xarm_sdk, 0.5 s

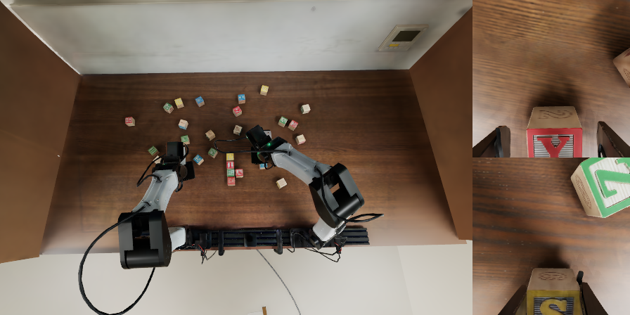R 326 -61 29, 25 1 -97, 6 -100 1, 29. L 262 262 27, 23 6 -97, 20 -98 -1, 54. Camera 38 53 933, 30 0 -95, -1 -100 0
right.set_servo_cartesian([325.8, -60.5, 29.4, 179.5, -14.2, 3.4])
right.set_gripper_position(248)
left.set_servo_cartesian([261.5, 261.9, 27.4, -179.4, -13.6, 11.7])
left.set_gripper_position(466)

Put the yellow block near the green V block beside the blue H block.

right.set_servo_cartesian([325.4, -60.2, 28.3, 179.5, -14.1, 3.5])
right.set_gripper_position(473)
left.set_servo_cartesian([262.8, 262.1, 27.9, -179.8, -14.2, 11.8])
left.set_gripper_position(102)
